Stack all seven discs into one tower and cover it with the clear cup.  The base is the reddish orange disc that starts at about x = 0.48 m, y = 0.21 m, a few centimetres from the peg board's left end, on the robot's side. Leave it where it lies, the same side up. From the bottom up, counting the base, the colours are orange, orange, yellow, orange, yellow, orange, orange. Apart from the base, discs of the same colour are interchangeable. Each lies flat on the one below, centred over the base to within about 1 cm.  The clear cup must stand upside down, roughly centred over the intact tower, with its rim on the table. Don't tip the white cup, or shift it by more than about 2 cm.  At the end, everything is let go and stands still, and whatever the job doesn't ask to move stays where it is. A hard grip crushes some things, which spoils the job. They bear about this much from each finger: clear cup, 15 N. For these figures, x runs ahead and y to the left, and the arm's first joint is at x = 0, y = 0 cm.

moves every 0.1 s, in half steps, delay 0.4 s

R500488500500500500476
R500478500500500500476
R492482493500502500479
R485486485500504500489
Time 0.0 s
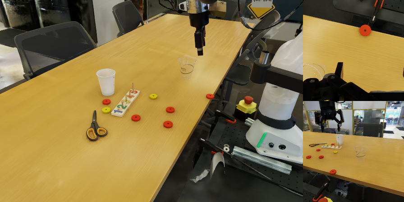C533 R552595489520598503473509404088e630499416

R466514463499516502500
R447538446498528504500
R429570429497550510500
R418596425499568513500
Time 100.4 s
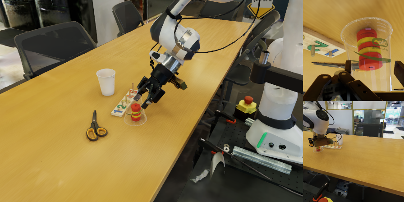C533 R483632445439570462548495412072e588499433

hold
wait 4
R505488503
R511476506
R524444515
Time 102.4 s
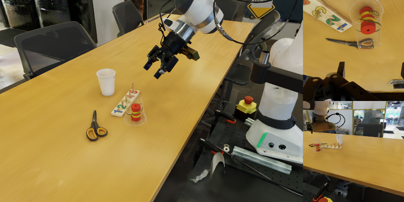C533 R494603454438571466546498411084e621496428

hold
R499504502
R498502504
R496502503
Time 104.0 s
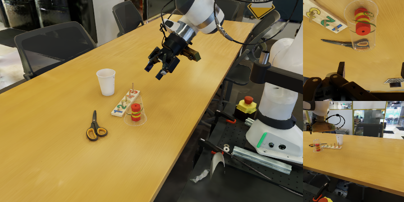C533 R495604453439570463548495412084e621496428

hold
hold
hold
hold
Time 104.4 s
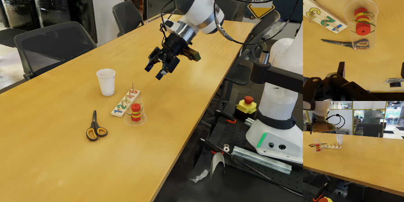C533 R495604453439570463548495412084e621496428

hold
hold
hold
hold
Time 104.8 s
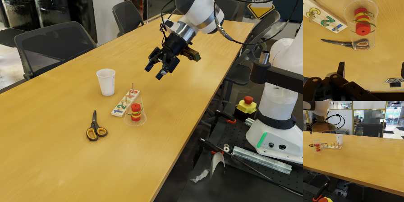C533 R495604453439570463548495412084e621496428

done
